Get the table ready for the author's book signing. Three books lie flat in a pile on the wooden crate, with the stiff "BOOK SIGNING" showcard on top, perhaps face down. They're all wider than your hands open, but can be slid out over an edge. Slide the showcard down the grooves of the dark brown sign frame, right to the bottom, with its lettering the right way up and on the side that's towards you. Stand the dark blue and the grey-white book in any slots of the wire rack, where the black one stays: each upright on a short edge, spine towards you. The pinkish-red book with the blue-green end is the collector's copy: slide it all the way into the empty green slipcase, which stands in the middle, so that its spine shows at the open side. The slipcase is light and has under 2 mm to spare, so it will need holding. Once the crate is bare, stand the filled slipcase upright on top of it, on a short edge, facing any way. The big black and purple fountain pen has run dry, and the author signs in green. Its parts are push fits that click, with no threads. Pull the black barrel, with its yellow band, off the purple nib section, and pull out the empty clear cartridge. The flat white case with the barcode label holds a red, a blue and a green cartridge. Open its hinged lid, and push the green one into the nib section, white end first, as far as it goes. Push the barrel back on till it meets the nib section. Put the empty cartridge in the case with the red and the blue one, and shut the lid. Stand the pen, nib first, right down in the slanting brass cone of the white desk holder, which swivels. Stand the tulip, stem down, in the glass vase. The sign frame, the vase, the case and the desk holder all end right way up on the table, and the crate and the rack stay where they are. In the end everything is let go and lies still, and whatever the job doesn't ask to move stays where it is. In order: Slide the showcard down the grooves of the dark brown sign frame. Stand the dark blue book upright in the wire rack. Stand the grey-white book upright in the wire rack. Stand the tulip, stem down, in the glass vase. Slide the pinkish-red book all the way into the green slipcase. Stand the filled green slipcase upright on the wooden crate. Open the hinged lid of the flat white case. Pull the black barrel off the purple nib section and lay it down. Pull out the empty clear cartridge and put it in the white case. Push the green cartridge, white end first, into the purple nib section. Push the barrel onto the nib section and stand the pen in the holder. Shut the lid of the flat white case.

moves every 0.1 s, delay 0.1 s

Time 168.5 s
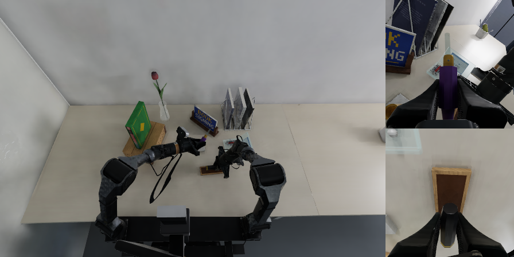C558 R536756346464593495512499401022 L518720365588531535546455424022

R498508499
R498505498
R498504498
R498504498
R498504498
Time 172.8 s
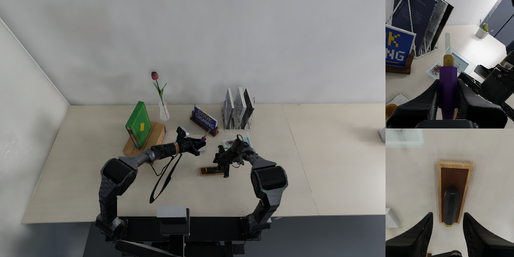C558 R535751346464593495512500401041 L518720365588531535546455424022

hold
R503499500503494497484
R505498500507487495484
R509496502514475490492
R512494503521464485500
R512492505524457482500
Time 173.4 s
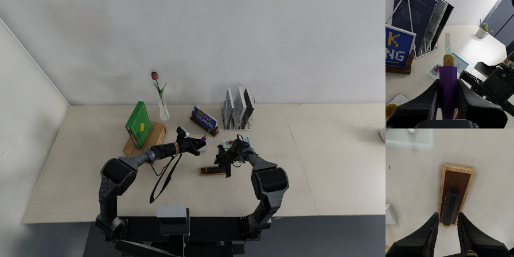C558 R537749347471596499532509406026 L518720365588531535546455424022

R513490507525455481500
R511488509524455481500
R510486511524455481500
R507483513523454480500
R504480514523454480500
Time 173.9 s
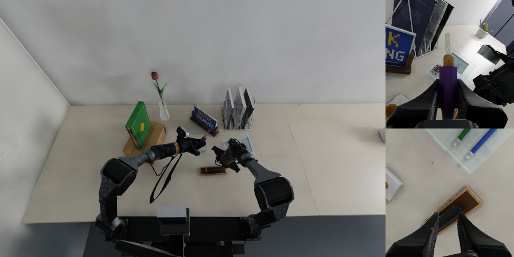C558 R541743351488597520582521447026 L518720365588531535546455424022

R500477515523454479500
R498475515524454479500
R494473515524455478500
R492471515524455477500
R491474519524456477500
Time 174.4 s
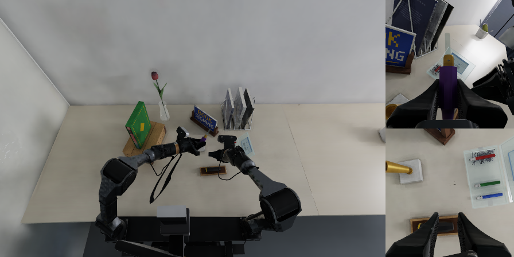C558 R540732357494589545600502509026 L518720365588531535546455424022

R492477522524456476500
R493482526524457475500
R494484527524457475500
R494484526524457474500
R495485525524459473500
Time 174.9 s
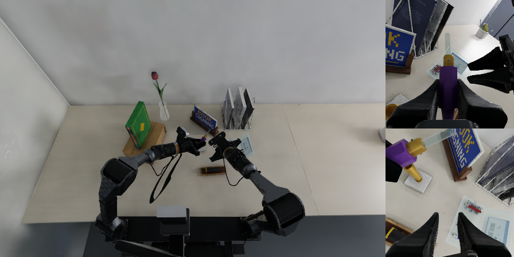C558 R538724367487574566573462557026 L518720365588531535546455424022

R493486522525460472500
R491487519525461471500
R489489515525462470500
R488490512524462469500
R486491508525463469500
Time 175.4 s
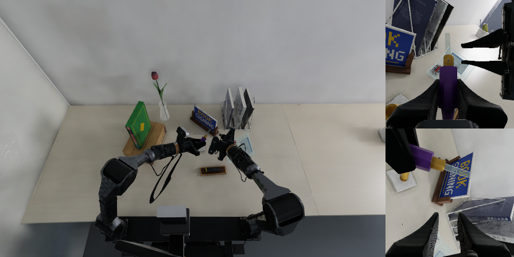C558 R535718374474556579517422561026 L518720365588531535546455424022

R484491504525464470500
R483492500526465470500
R482491498527466470500
R481492494529466470500
R480492491529466471500
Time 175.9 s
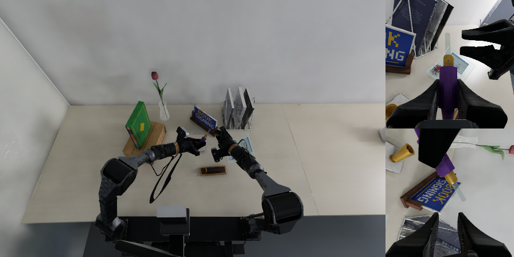C558 R531713375455540580460411522026 L518720365588531535546455424022

R483495490524472477500
R485497490519478482500
R489502492511486490500
R493504495505493495500
R495505497501496499500
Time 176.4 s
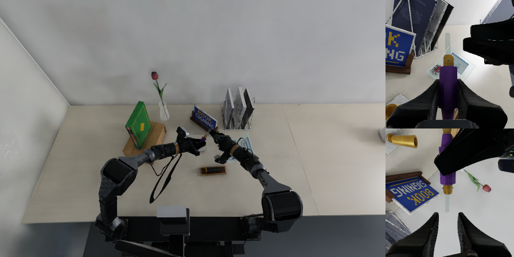C558 R527710373442531575439422486026 L518720365588531535546455424022

R496506497
R496506497
R496506497
R497505498
R498503499
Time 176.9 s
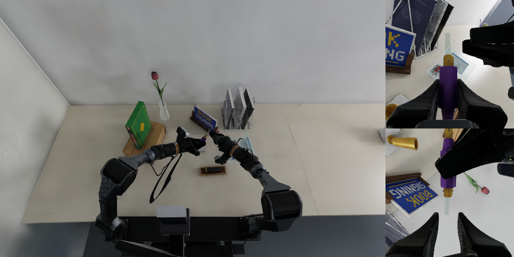C558 R526711372441532574440422485026 L518720365588531535546455424022

hold
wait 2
R499500501
R498501502
R496502504
R494502507
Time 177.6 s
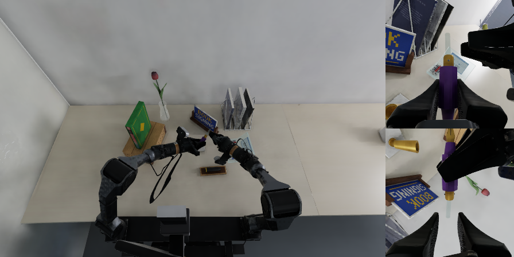C558 R526712372441533573439422485026 L518720365588531535546455424022

R493500509
R492498511
R494497509
R495498509
R495499509
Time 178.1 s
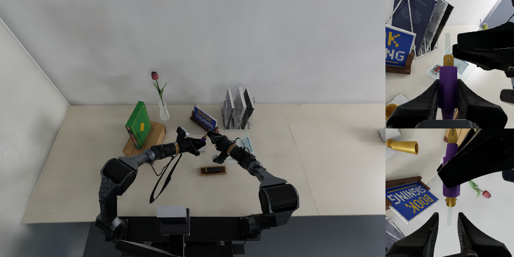C558 R524714374440532573440422485026 L518720365588531535546455424022

R495499509
R496498508
R497498508
R498497506
R499497505
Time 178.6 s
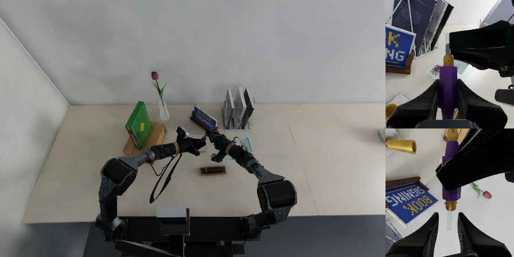C558 R522714376440532573440422485026 L518720365588531535546455424022

R499497504
R499497503
R499498503
R500497503
R500498503
R500499502
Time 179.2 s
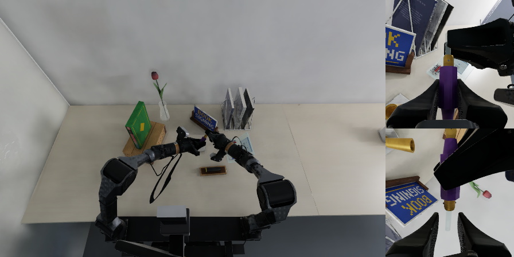C558 R522714377440532574440422485026 L518720365588531535546455424022

hold
hold
hold
R500500500500500500474
R500500500500500500474
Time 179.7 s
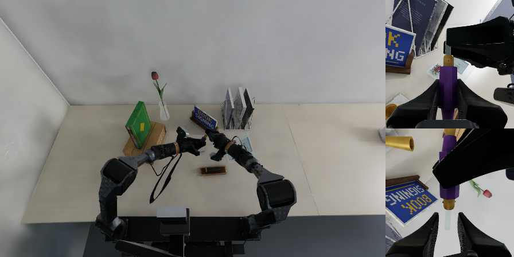C558 R522714377441532574440422485019 L518720365588531535546455424022

R500500500500500500488
R500500500500500501494
R500500500500500501494
R500499499500500500494
R500499500
hold
R501499501
R502498501
R503497502
R502497503
R503497503
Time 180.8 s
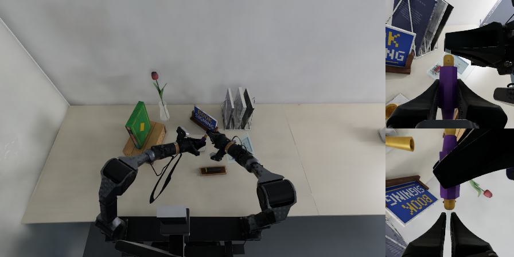C558 R522714378440532574440422486007 L518720365588531535546455424022

R504496504
R504496504
R504495504
R505496504
R505496505
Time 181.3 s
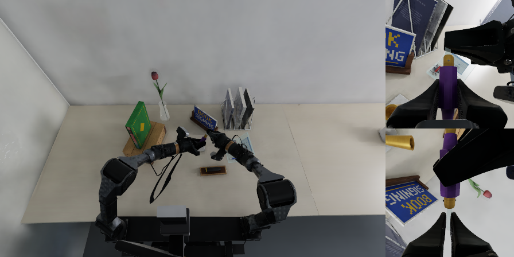C558 R522713378440533573439422485007 L518720366588531535546455424022

R504496504
R504496504
R505496504
R505496504
R504496503
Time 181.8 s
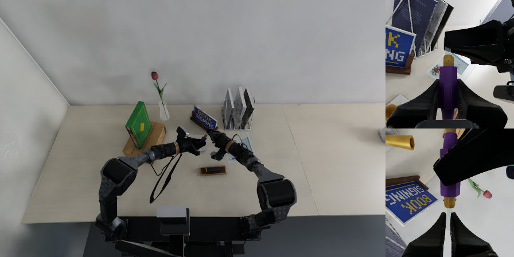C558 R522713378440533573439422485007 L518720366588531535546455424022

R504497503
R502498502
R499501498
R498502497
R498502498
R498502498
R498502498
R498502498
R499502498
R499502499
R500501499
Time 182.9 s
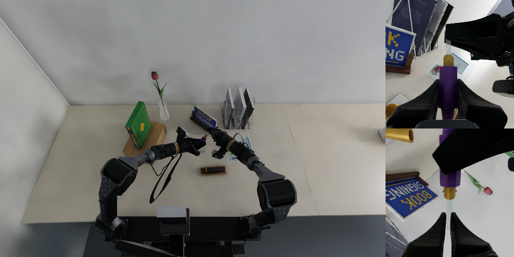C558 R524712380441532574440421486007 L518720365588531535546455424022

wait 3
R501499501
R502498502
R503497503
R504496505
R505494507
R507492509
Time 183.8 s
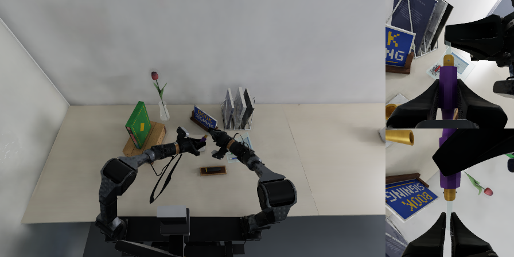C558 R524712380440533573440421486007 L518720365588531535546455424022

R508491510
R509490511
R509490512
R508492510
R507495508
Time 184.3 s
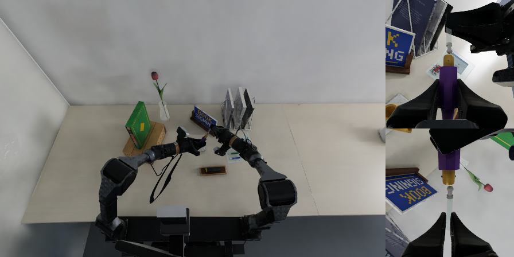C558 R526709383441532574440421486007 L518720365589531534546455424022

R505497506
R503498504
R502498503
R501499503
R501499503
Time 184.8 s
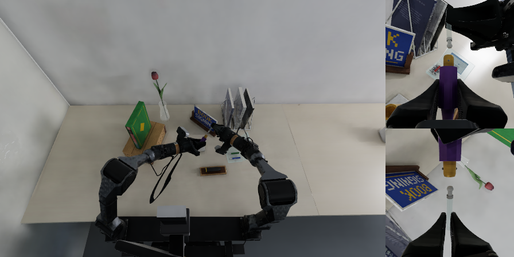C558 R527708384441532574440421486007 L518720365589531534546455424022

R501498503
R501498503
R501499502
hold
hold
hold
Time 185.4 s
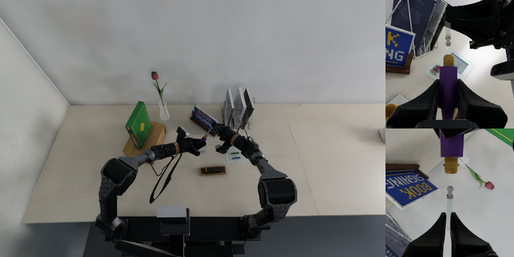C558 R528708385441532574440421486007 L518720365589531534546455424022

hold
R507505504497507500494
R514511508494514499494
R525527508485526498494
R533541504477534496494
R535554490468535496494
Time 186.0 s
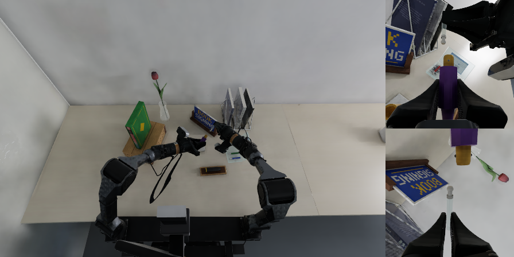C558 R534714388458542581438422508007 L518720365589531535546455424022

R532561477465535497494
R521542479476524498494
R511522487488512498494
R504508494495505499494
R501504496498502500494
